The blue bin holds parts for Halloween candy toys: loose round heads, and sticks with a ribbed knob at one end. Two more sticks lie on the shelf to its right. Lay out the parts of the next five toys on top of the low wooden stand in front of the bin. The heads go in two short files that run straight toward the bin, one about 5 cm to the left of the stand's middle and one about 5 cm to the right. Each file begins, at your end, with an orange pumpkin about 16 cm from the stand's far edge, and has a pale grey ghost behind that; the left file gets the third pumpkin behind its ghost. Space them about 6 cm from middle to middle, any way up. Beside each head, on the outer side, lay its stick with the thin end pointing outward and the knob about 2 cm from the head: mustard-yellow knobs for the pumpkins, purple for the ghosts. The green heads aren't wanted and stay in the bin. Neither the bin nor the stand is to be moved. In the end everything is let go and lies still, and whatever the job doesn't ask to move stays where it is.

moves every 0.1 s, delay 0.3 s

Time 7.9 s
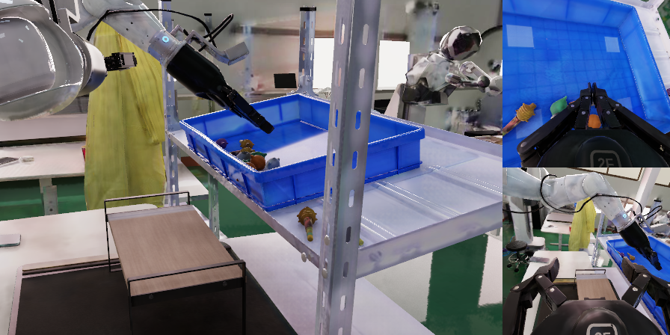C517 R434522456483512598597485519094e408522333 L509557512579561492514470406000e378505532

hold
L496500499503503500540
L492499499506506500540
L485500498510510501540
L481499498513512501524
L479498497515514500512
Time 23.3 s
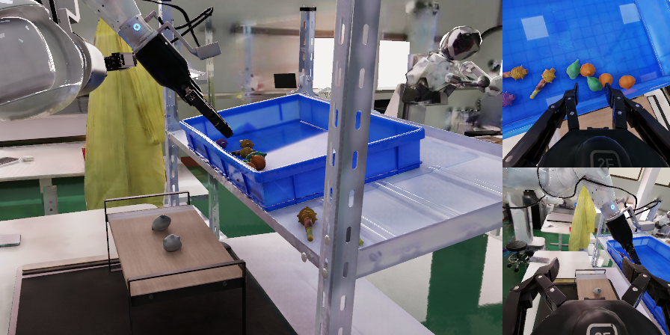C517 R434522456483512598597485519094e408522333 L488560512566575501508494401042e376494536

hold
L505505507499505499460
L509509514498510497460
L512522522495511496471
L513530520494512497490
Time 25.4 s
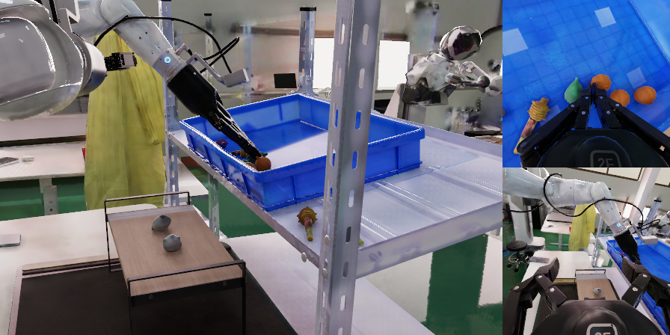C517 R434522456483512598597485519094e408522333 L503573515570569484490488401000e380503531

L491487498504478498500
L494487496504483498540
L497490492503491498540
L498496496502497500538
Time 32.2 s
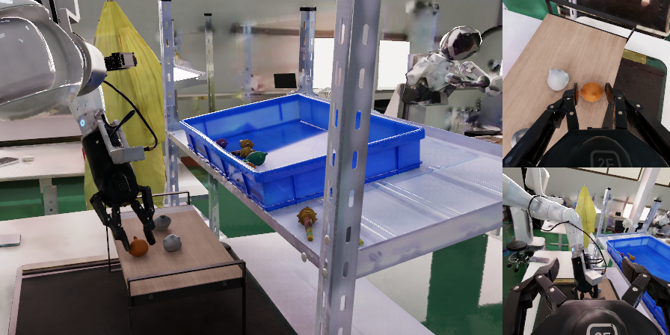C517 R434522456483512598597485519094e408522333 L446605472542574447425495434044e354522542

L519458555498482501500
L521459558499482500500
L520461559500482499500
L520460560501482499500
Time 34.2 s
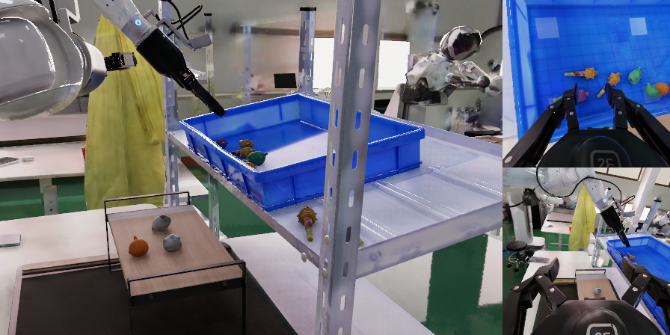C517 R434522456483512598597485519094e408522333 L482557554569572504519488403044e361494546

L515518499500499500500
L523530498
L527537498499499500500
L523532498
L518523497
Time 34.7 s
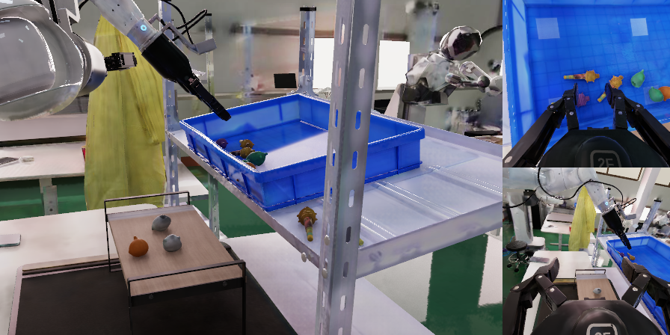C517 R434522456483512598597485519094e408522333 L486561555569572505520488403044e364495544

L513513497
L509508497
L505503498500499500460
L502501499500499500460
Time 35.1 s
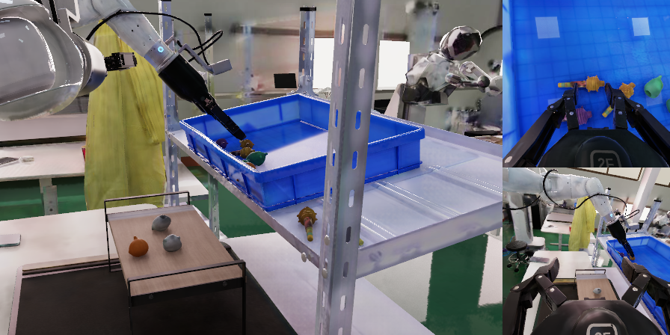C517 R434522456483512598597485519094e408522333 L495572555569572505521488403044e373499538

L500500498500501500468
L500500499500500500485
L500500500500500500485
L500500500500500500485
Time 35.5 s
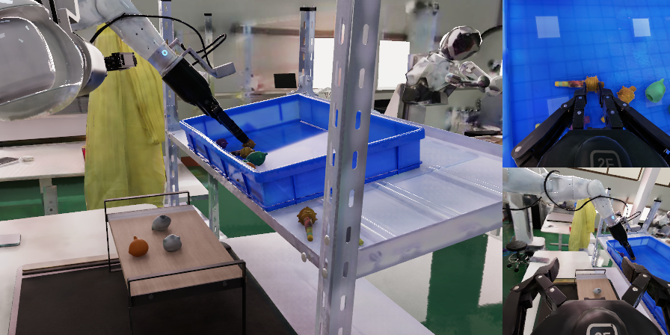C517 R434522456483512598597485519094e408522333 L496573555569572506521488403016e374500537

L499487500
L498473499
L486459495
L472455490
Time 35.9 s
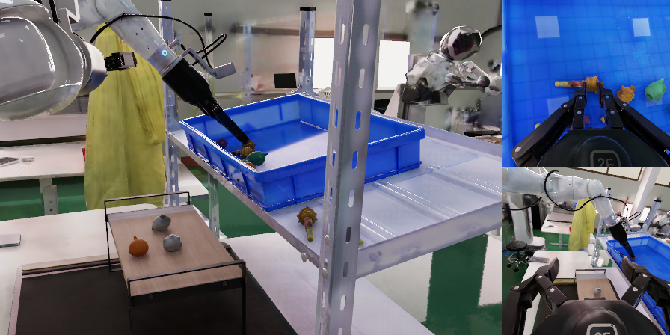C517 R434522456483512598597485519094e408522333 L496572554569572506521487403016e374499537

L478473496
L491490503
L498500503
hold
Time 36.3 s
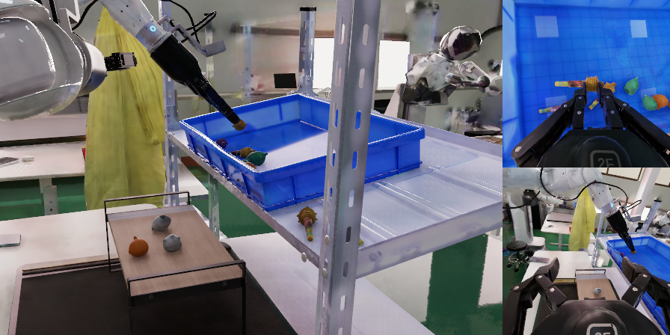C517 R434522456483512598597485519094e408522333 L490559551569572505522486403016e369494542

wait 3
L501499491495498500490
L503497482490496500490
L506494470483494500490
L508492463478492500490
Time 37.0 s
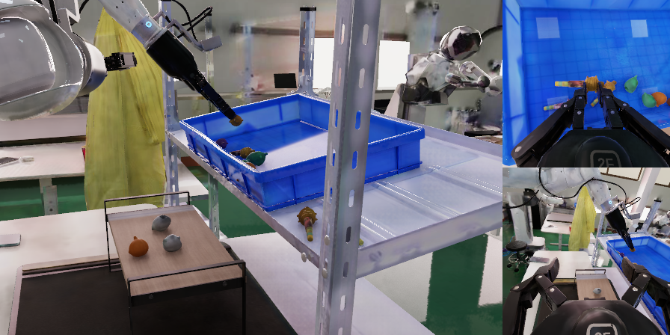C517 R434522456483512598597485519094e408522333 L488557551569572505522486404016e367493543

L509491460476491501490
L509492459476490501490
L509492460477490501490
L508494460477491501490
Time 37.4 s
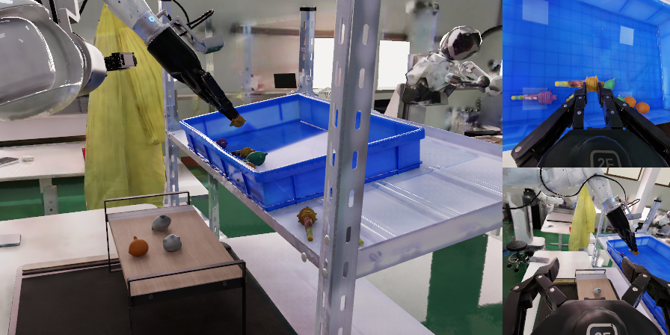C517 R434522456483512598597485519094e408522333 L490556539568573494532463413016e370493541

L508496463476491502490
L508497464476490503490
L508499466477490504490
L509500467478491504490
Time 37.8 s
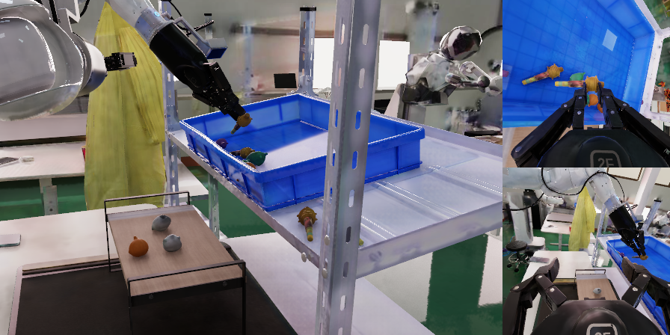C517 R434522456483512598597485519094e408522333 L494552524569569480544437436016e373494539

L509502471477489505490
L508504472477489506490
L506509477479490506490
L504513481480490506490
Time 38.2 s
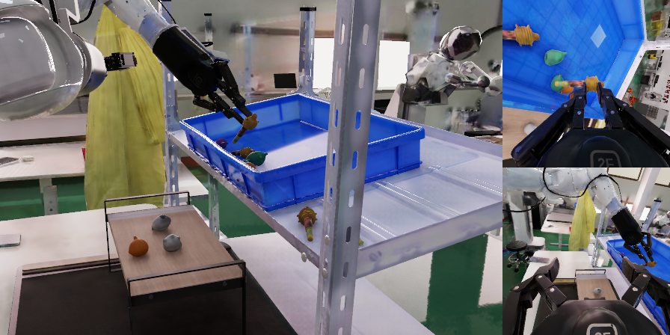C517 R434522456483512598597485519094e408522333 L497551511569564468556424468016e375497536

L499520489486491505490
L496524494492492504490
L495521499497496502490
L496518500
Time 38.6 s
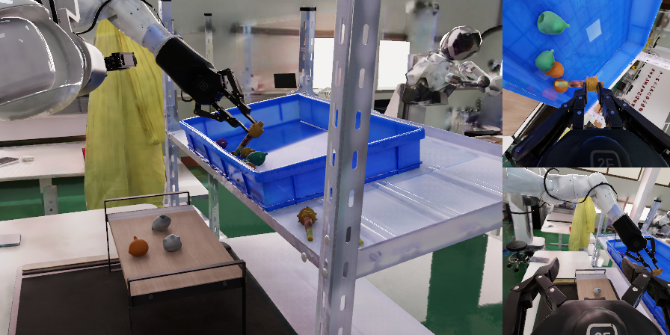C517 R434522456483512598597485519094e408522333 L499555503570560461565424500016e376502534

L503510503
L509504503
L514499503
L516497502
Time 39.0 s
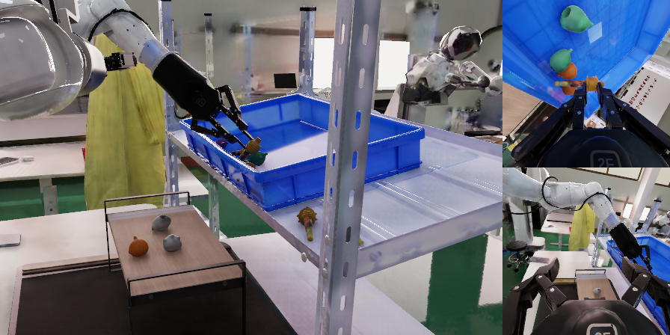C517 R434522456483512598597485519094e408522333 L498563502570560461567426506016e374507535

L516495502499499498490
L515494502
L509494501500499498490
L504491499e499498501
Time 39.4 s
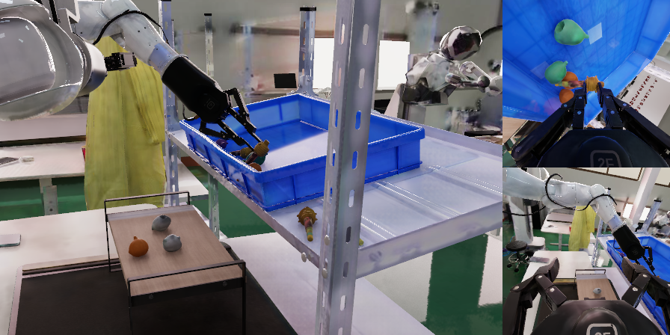C517 R434522456483512598597485519094e408522333 L503563505570560462566425506016e379505530

L498484495
L494480494
L497480481500501500490
L499489473499501501490
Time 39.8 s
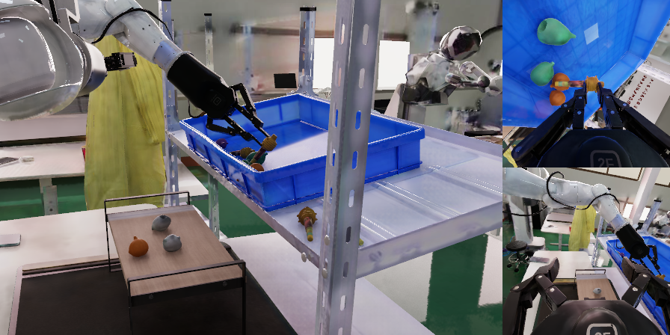C517 R434522456483512598597485519094e408522333 L506561504572558462565424507016e381503529

L498497469499502500490
L497502469499502499490
L495508481
L496509492
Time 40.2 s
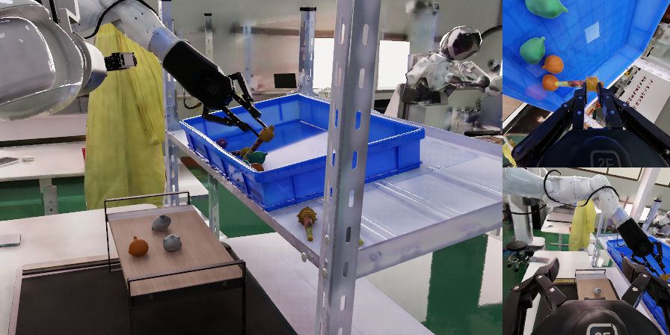C517 R434522456483512598597485519094e408522333 L505554497571558461566425508016e379503531

L498506500
L499503500
hold
hold
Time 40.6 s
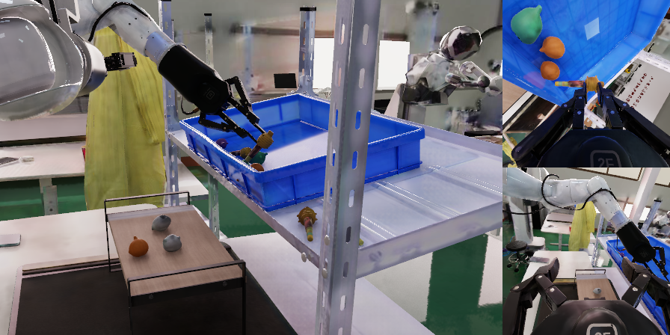C517 R434522456483512598597485519094e408522333 L503556490571558460566425508016e378506532

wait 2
L499507501
L498513500499500501490
L497516500
L498513499
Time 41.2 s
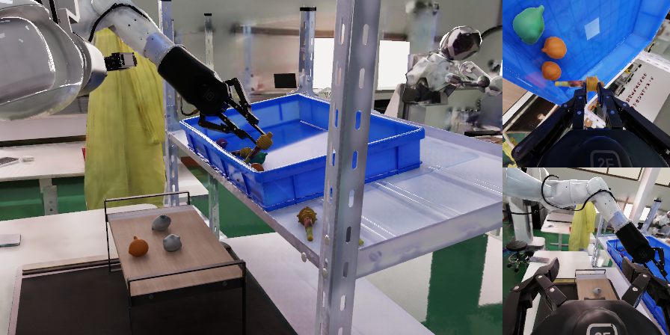C517 R434522456483512598597485519094e408522333 L503557490571558460565425508016e378507532

L504508499501501500490
L510504500502502500490
L513499501
L513496500
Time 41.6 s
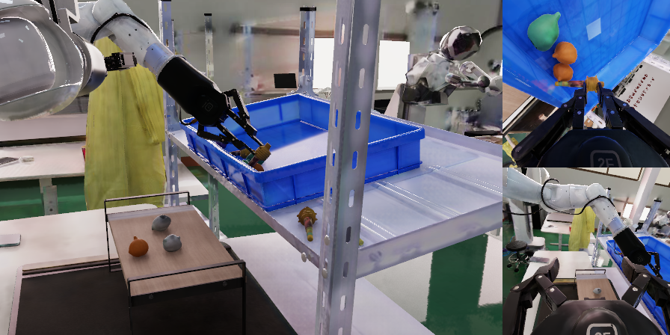C517 R434522456483512598597485519094e408522333 L502563490570559460566426508016e378509531

L510496501499499499490
L507495500
L504497499
L502498498
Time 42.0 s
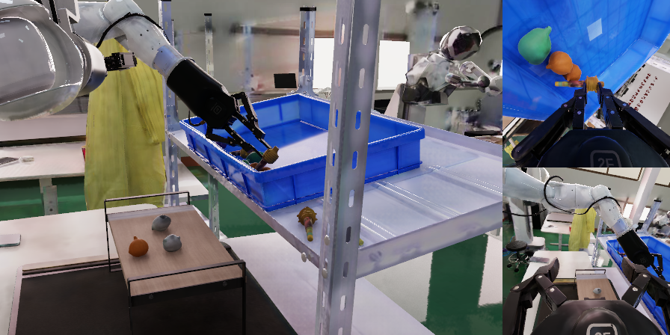C517 R434522456483512598597485519094e408522333 L507564492570559460566425505016e382507527

L501498498
L501498498
L501497498
L501498498
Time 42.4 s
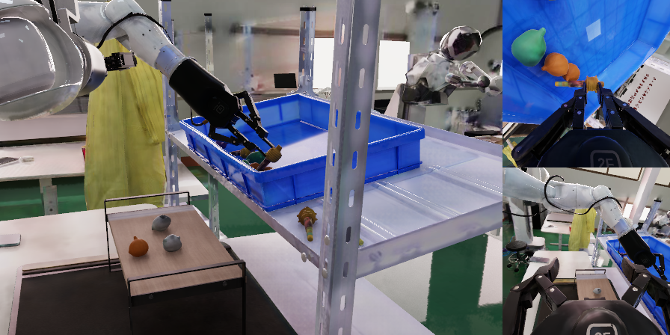C517 R434522456483512598597485519094e408522333 L508563492570559460566425506016e383506526

hold
Le497501503
Le497501504
L500500502e497502504
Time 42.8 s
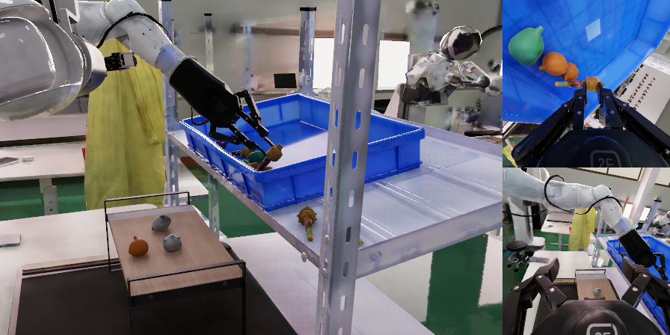C517 R434522456483512598597485519094e408522333 L508563492571558460566425506016e383506526

L500500502e497502503
Le497502503
hold
hold
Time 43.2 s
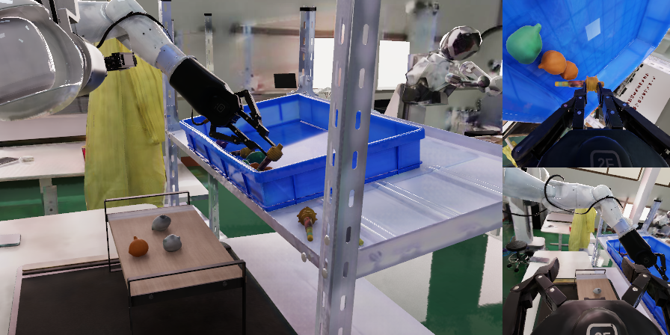C517 R434522456483512598597485519094e408522333 L508563491571558460566425506016e383506526

hold
hold
L492500509e490504510
L484501518e484505517
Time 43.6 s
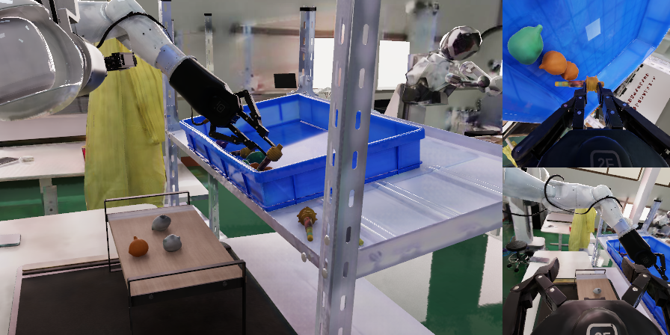C517 R434522456483512598597485519094e408522333 L508563492571559460566425506016e382506527

L490502520
L501502516
L507497510499499499490
L507495508498499498490
L506497508499499498490
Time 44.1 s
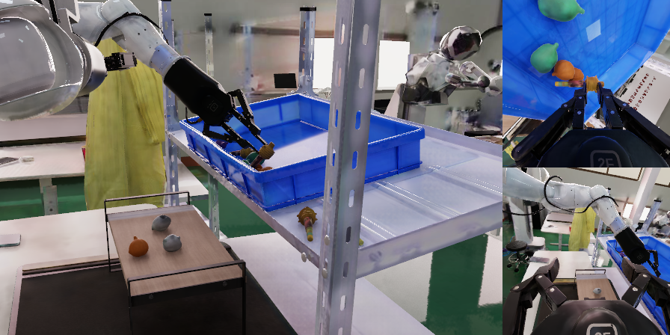C517 R434522456483512598597485519094e408522333 L505563498571559460566425506016e380506530

L506498509499498498490
L505497504
L503500503
L500497499
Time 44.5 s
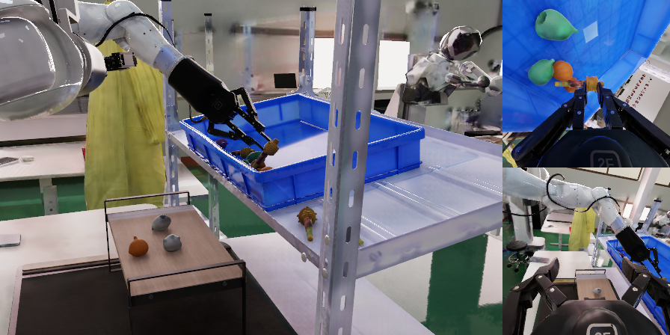C517 R434522456483512598597485519094e408522333 L507562502573557461564423507016e382505528

L498490495
L498493497
hold
L499502501
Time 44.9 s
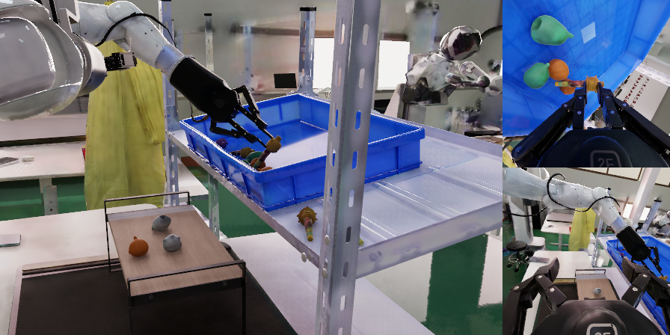C517 R434522456483512598597485519094e408522333 L508561503574555461563423509016e382504528

hold
hold
hold
hold
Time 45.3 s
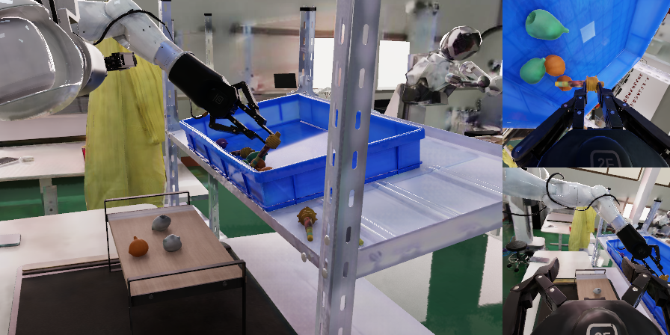C517 R434522456483512598597485519094e408522333 L508559503574555461563422508016e381504529

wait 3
L495487499502501499504
L489473497505503498500
L471462497510509499500
L455459499514513501500
L442475502516516504500
L435494503517517505500
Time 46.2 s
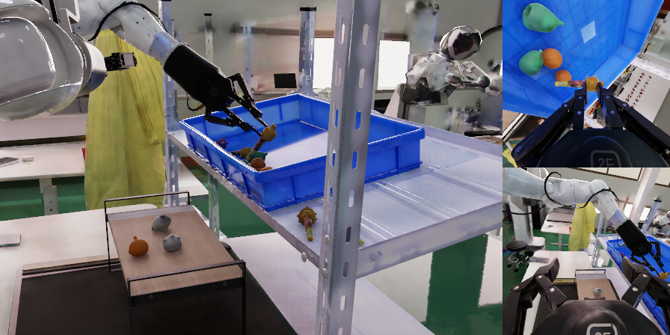C517 R434522456483512598597485519094e408522333 L504554501572557461563422503016e378502533

L435519505517517507500
L441532507517517508500
L445543509516516509500
L448545509516516509500
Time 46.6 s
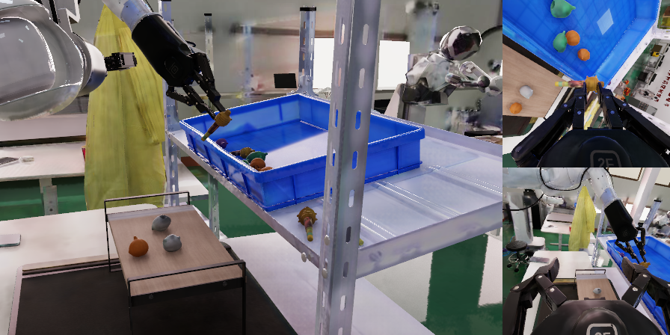C517 R434522456483512598597485519094e408522333 L480548501559570460564429471016e371493540

L449549511516516509500
L451551511516517509500
L452553512516517508500e494500504
L454553511516517508500e495500503
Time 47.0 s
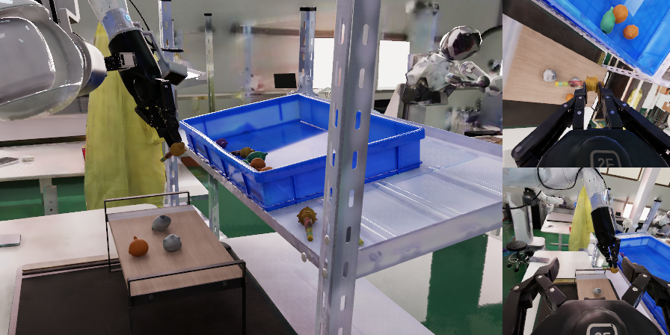C517 R434522456483512598597485519094e408522333 L458565504541585467561447441016e367492543

L461551511515516507500
L468550510515516506500
L479543503511512505500
L490532498506507502500
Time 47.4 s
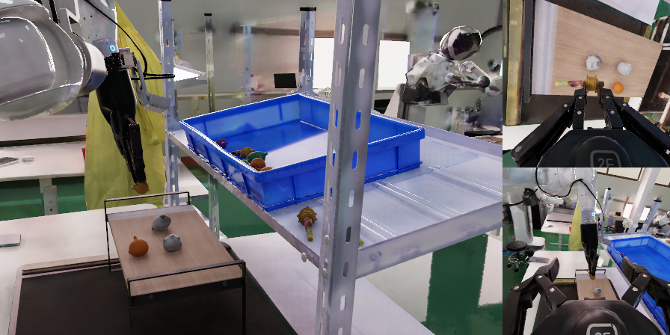C517 R434522456483512598597485519094e408522333 L439587509524595480549470418016e366494543

L499519497503503500500e504501497
L499512498e503497498
L502503499501501500517
L501501499500501500517
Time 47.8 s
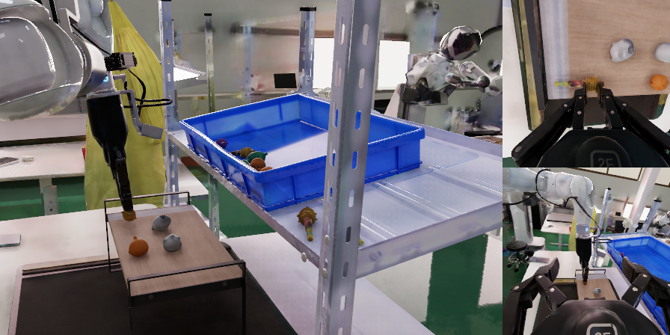C517 R434522456483512598597485519094e408522333 L432602511517598490538484409015e368498542

L500501499500501500513
hold
hold
hold
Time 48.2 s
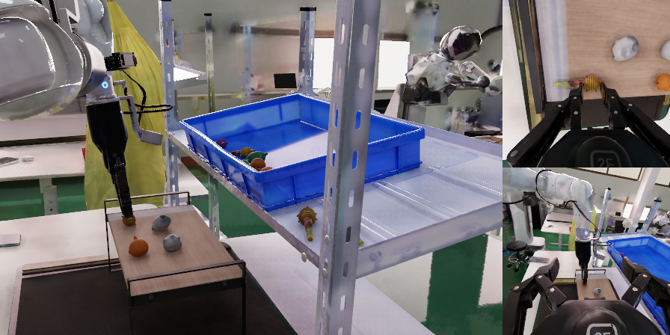C517 R434522456483512598597485519094e408522333 L432604511517598491537486408029e369497541

hold
L500486501499501500500
L499471502499503500500
L521455504500507493512
L540448504502510487512
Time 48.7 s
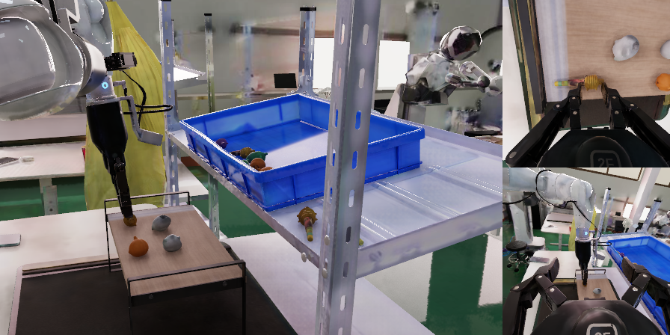C517 R434522456483512598597485519094e408522333 L432604511516598491536485408032e369497541

L553448502502510482509
L557452500502511481500
L556451499502511480500e493489504
L555449498501510479500
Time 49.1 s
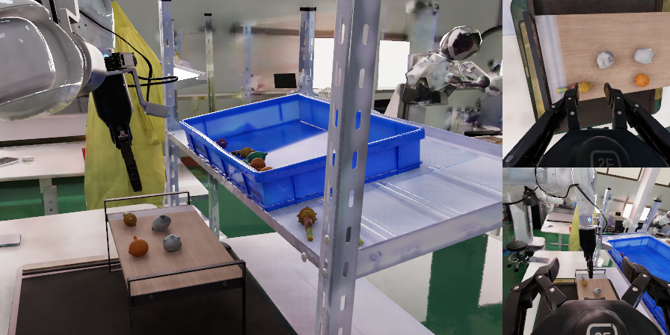C517 R434522456483512598597485519094e408522333 L441588512526596489524483404042e368490543

L555448498502510479500
L554451498503510479500
L557470499505508482500
L558491502506506484500
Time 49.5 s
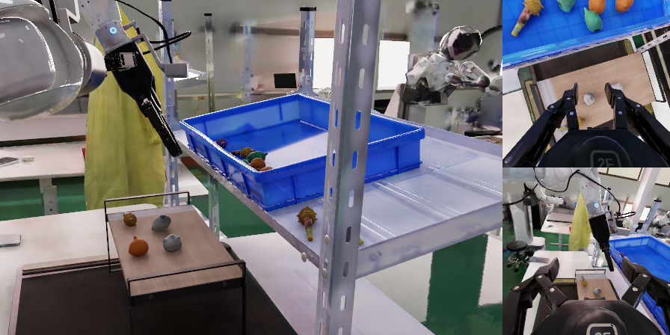C517 R434522456483512598597485519094e408522333 L463568510550585486502482402044e365487544

L543506499504505490500
L528511498502503494500
L514507499
L505502498
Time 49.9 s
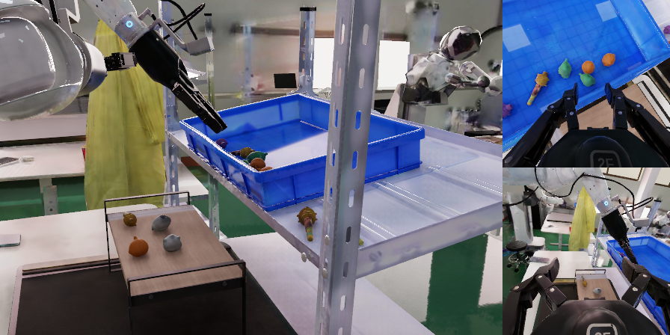C517 R434522456483512598597485519094e408522333 L486558511568572485487492401044e367490543

hold
hold
hold
hold
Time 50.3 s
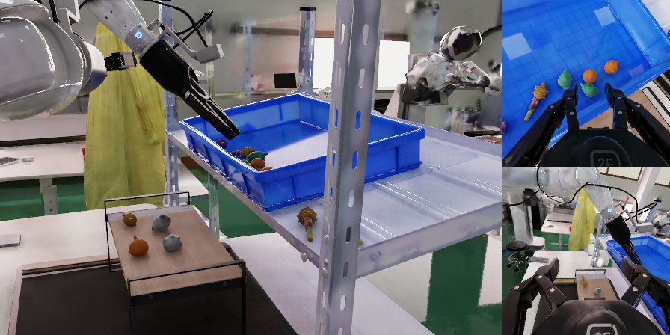C517 R434522456483512598597485519094e408522333 L491560511570570485485493401044e369493541

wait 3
L509507499501499501500
L519514498
L525527492502500502500
L525537490
L520534489
L514526492500499501500
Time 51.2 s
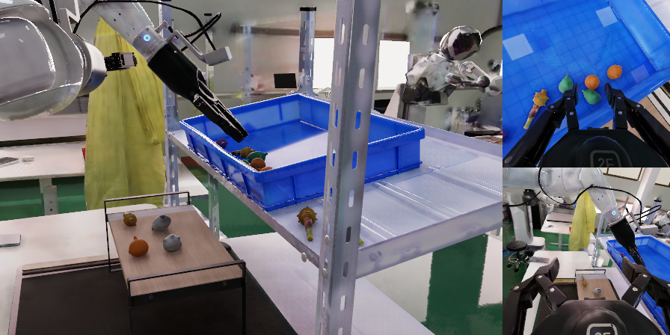C517 R434522456483512598597485519094e408522333 L497563511570570486486495401044e373494538

L509516495
L505510496
L502506499500500501460
L500503499500500500460
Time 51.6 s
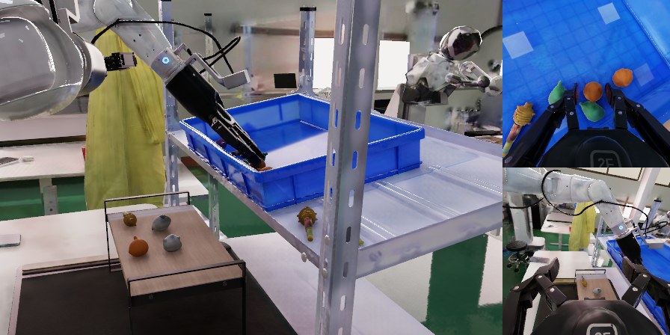C517 R434522456483512598597485519094e408522333 L504574508569571488487496401044e381499530

L499502499500500500466
L499502500500500500467
L499502501500500501467
L499502501500500501467
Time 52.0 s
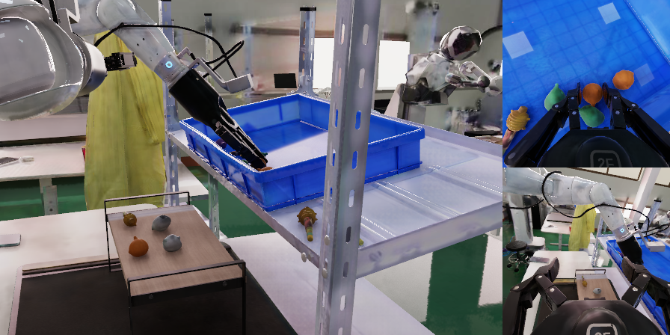C517 R434522456483512598597485519094e408522333 L506575507570571488487496401034e382500528

L498488500500500499490
L497474499500500497490
L487459496
L475452492
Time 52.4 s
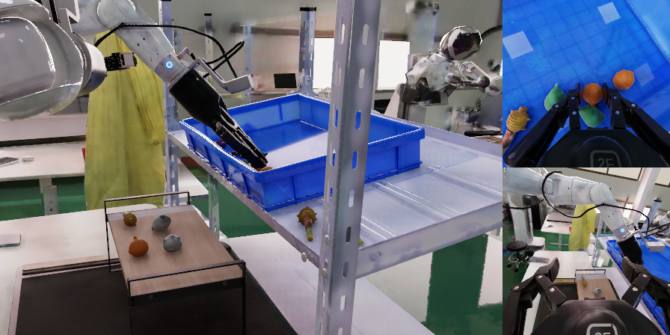C517 R434522456483512598597485519094e408522333 L505575507569571488487496401034e382499529

L483468496
L496487502
L499500503
hold
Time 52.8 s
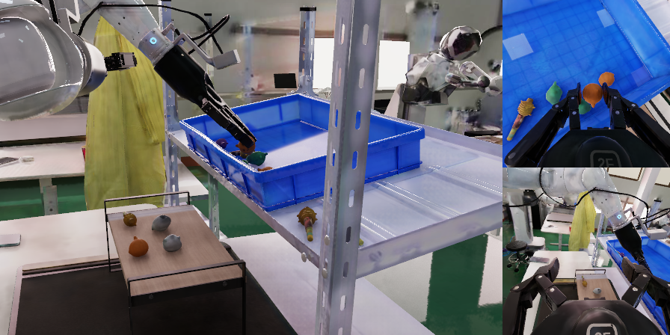C517 R434522456483512598597485519094e408522333 L499561504571569487487495401034e377493535

hold
L490494497499501500504
L480488493497502500500
L464489487496503504500
L452493484495505509500
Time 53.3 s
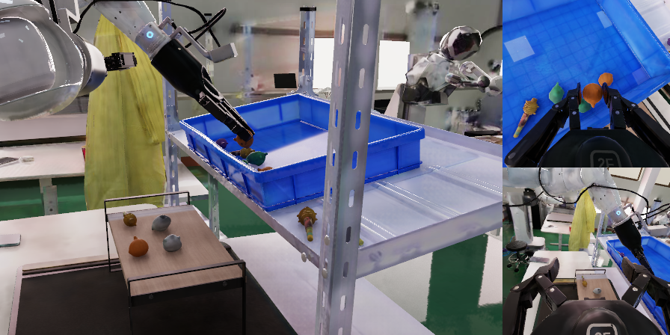C517 R434522456483512598597485519094e408522333 L498559504571569487486496401034e376492536

L451513486495507510500
L457530492495506509500
L468551505498504507500
L481558514500502503500
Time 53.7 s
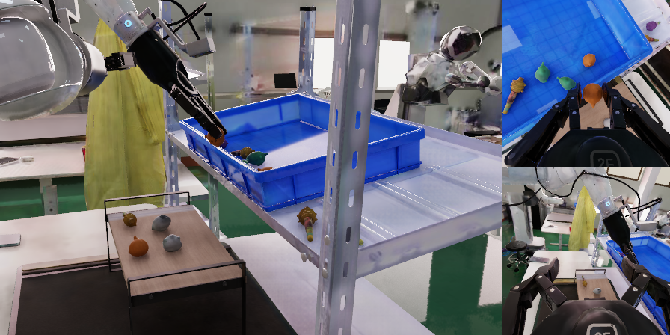C517 R434522456483512598597485519094e408522333 L482558498564574479480489403034e370490541

L488562519501500500500
L489564520502500499500
L490561516502500499500
L491558513501499498500
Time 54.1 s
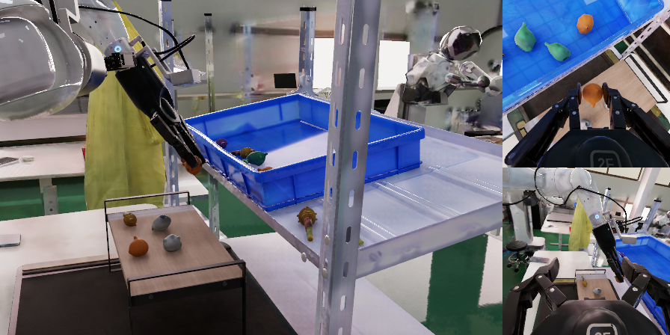C517 R434522456483512598597485519094e408522333 L472576500558577474475486404034e364497544

L494544507e489530497
L494534502
L499519499
L500512497
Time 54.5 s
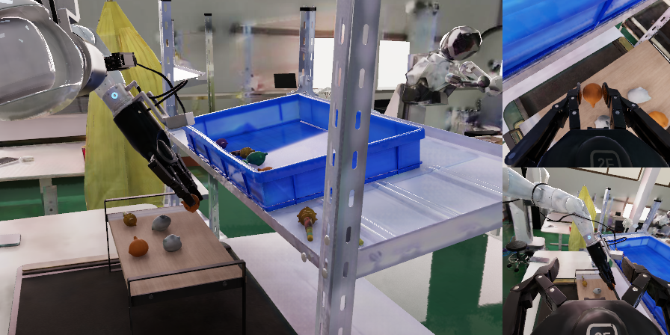C517 R434522456483512598597485519094e408522333 L469600507560576476474490404034e357510545

L502505498500500500514
L502502498500500499512
L501500499500500499509
hold
